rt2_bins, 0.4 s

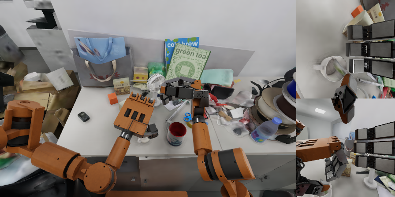R 497 -59 279, 5 100 -2, -59 4 80, 36, tips -133 -56 129, -136 -96 128, -111 -122 126, -91 -149 113. L 462 3 89, 6 0 -100, 89 45 5, 7, tips -135 68 120, -110 81 111, -81 101 110, -58 126 100. Base. Head 0 46. Camera 85 1 656, 69 0 -72, 1 -100 1

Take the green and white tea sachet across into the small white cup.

0 128 128 128 128 128 128 177 128 128 128 128 128 128 128 128 128 128 128 128 128 129 124 128 128 129 241 128 128 128 128 128 128 128 128 128 128 128 128 128 128 128 128 128
